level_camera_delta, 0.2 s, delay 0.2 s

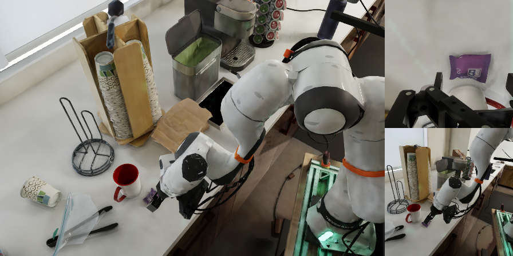R -121 973 468, -37 91 20, -49 0 -87, 81. Camera 1026, 0 79 62, 100 0 0

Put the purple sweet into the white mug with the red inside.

R478527511500497500499
